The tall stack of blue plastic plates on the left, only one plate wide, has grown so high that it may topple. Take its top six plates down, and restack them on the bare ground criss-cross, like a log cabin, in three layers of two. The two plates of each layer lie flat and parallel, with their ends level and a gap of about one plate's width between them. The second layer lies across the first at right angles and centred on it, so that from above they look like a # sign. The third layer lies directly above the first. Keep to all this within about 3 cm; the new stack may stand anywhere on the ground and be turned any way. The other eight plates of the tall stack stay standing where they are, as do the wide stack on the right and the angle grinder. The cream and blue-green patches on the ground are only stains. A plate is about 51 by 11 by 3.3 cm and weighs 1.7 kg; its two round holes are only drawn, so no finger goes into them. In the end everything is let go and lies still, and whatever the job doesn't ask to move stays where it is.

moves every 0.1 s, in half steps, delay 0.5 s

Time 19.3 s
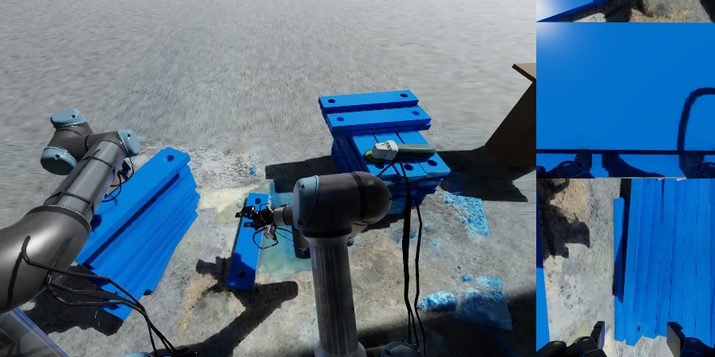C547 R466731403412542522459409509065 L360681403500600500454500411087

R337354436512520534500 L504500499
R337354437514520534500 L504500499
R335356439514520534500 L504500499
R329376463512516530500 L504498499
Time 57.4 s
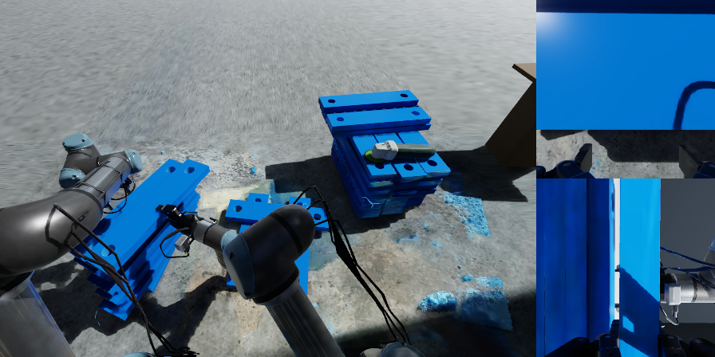C547 R402690386411501546500400500035 L346709412500600500455500411087

R671594503477570475490 L527492492
R665598506475570476490 L526492489
R662598508473572478490 L530492488
R662600510472572480490 L532492486
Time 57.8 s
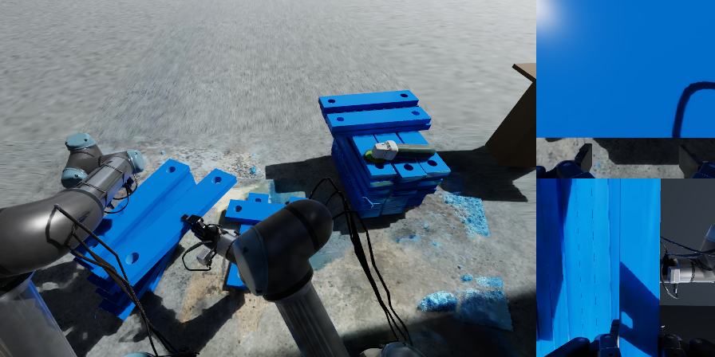C547 R426695379418507557494400505035 L349709412500600500455500411087

R662600510470572484490 L537492483
R662600510470572486490 L539492483
R660604508467572487490 L539492481
R660606508467572489490 L541492481
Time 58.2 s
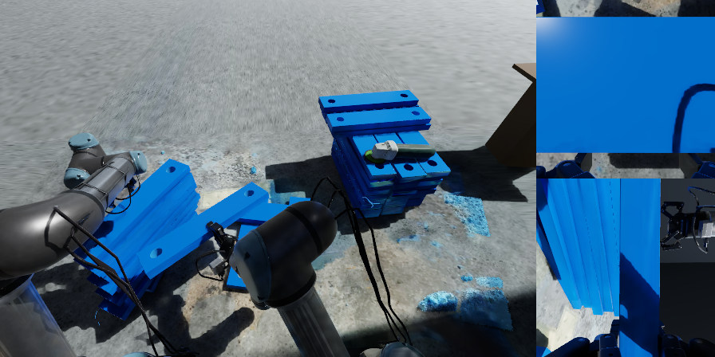C547 R444705379436519574488402515035 L352708411500600500455500411087

R661606506467572491490 L539492481
R661606506467572493490 L539492483
R645618505468564496490 L530494488
R630630506472558498490 L521496491
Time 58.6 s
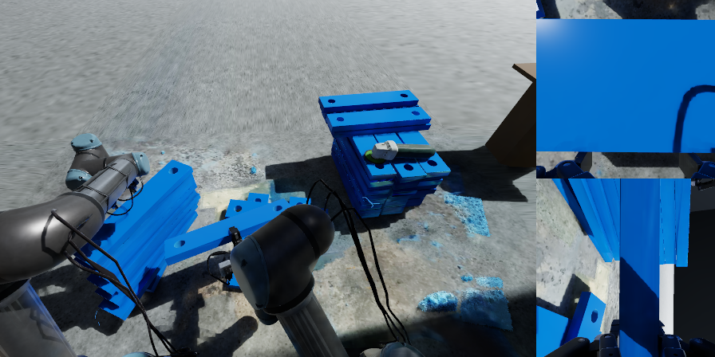C547 R465718381465535587488406533035 L355708409500600500455500411087

R594634503480542499490 L515496496
R564634501486528500490 L510498497
R538614501494516499490 L506498499
R522598499496508499490 L506498499
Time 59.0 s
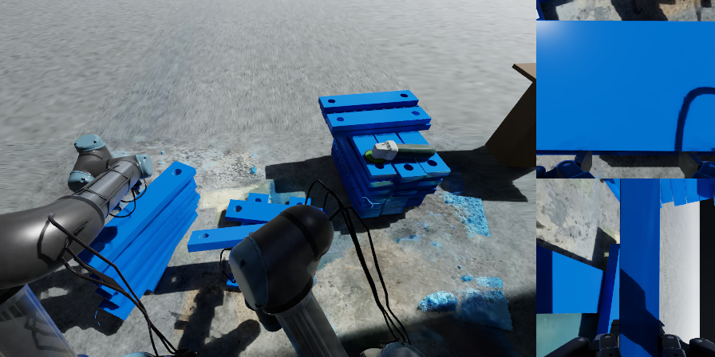C547 R484731382493548587497412548035 L360707407500600500455500411087

R512576500 L504498499
R508560499 L504498499
R506540499 L504498499
R504526501 L504498499
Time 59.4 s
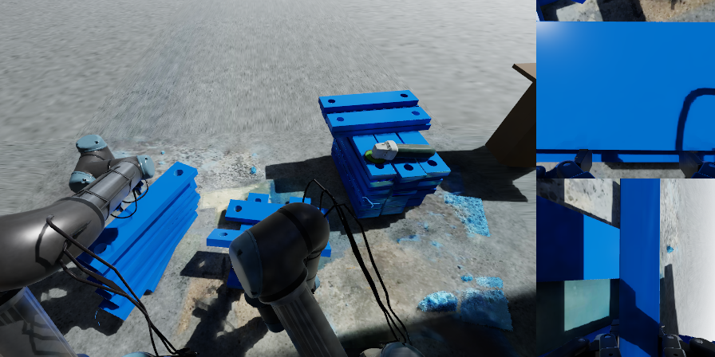C547 R496746383509557582507418556035 L361706406500600500455500411087

R504514501 L504498499
R504508501 L504498501
R502504500 L504498501
L504498501
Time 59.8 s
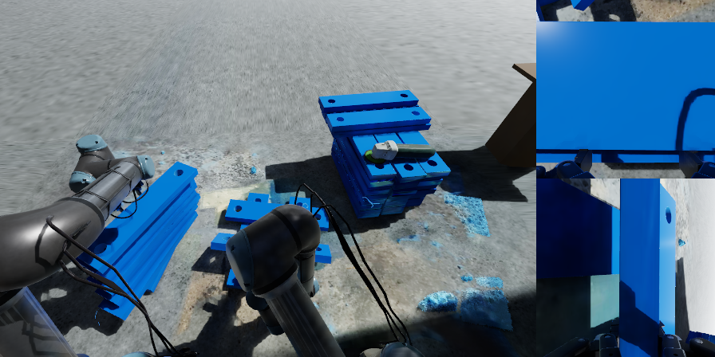C547 R498756383511558581508418557035 L361706406500600500455500411087

L504498501
L504498501
hold
hold
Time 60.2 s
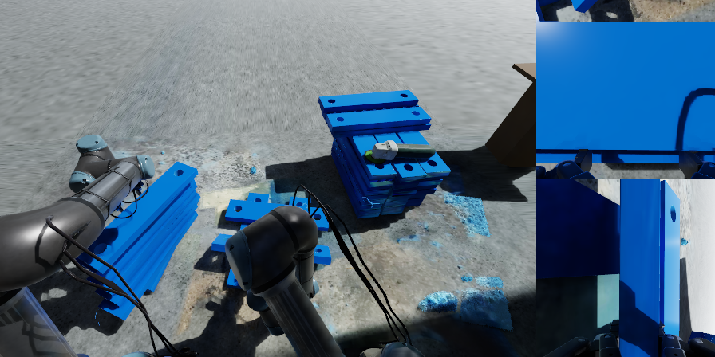C547 R498758383511558581508418557035 L361706406500600500455500411087

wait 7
R500500500500500500531 L506500497
R500502500500500500531 L511498495
R500502500500500500531 L515496492
R500502500500500500531 L517496490
R501514496500500500529 L513496492
R499526490500500500513 L509498493
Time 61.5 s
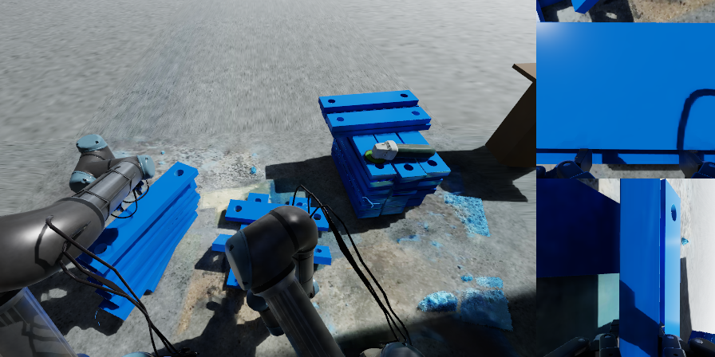C547 R499759383512558581508418557035 L362706406500600500455500411087

R498538486 L505500497
R498546484
R496550481
R497552479
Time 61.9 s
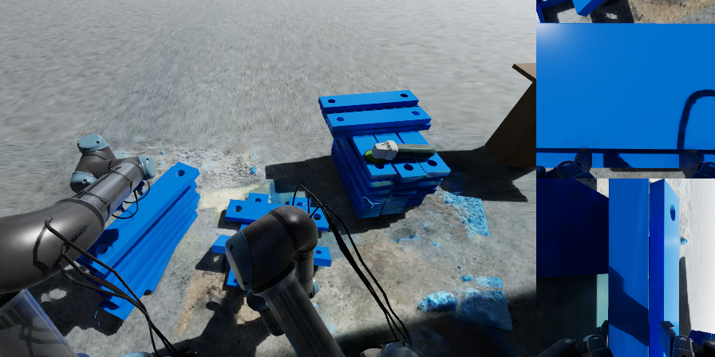C547 R499759383512557581508418557059 L363706406500600500455500411087

R496544471
R495536461
R494524453
R493516447
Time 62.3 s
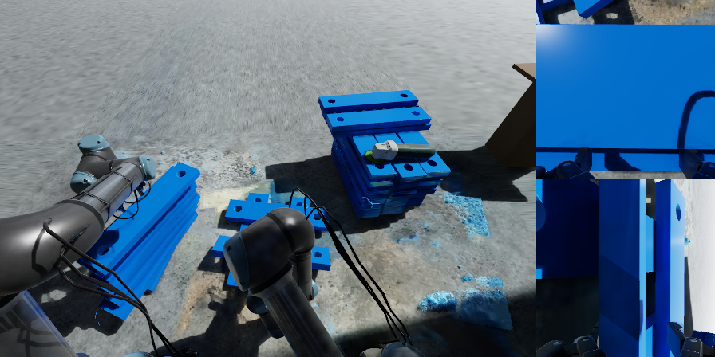C547 R498762381512557581508418557066 L364705405500600500455500411087

R493500445
R493486447
R494456457
R494428467
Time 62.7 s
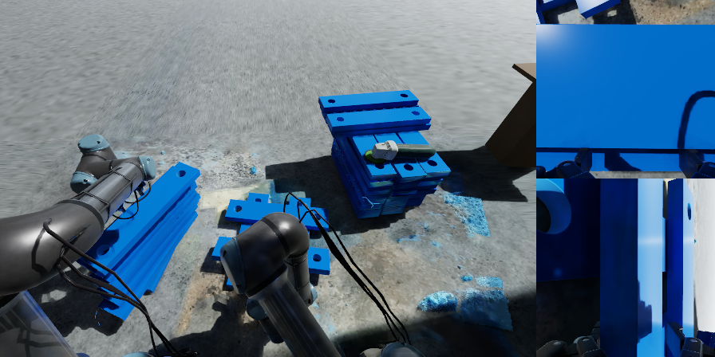C547 R498767378512557581508418556066 L364705405500600500455500411087

R494394473
R491366477500498500500
R459350486506484499500
R426344496514470498500
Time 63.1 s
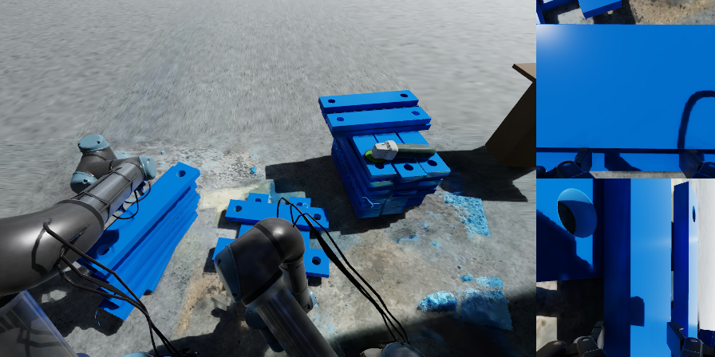C547 R497768372512557581508418556065 L364705405500600500455500411087

R392362508522454499500
R364380518526442500500
R347398524530434502500
R337408528534430503500
